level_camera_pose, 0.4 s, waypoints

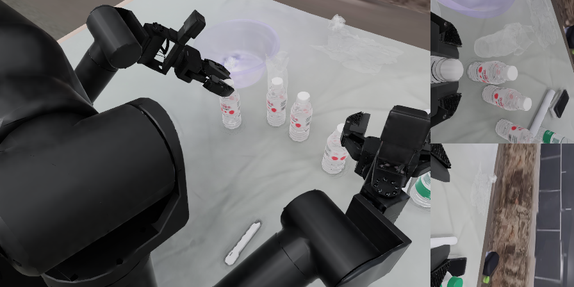R 278 487 383, 46 25 85, 88 -2 -47, 82. L -48 582 634, 71 70 8, 13 -1 -99, 33. Camera 776, -12 80 59, 99 15 0
R569622346546525585588498453082 L488646409571570508513499401033

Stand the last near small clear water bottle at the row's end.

L507647427572569511515500401000
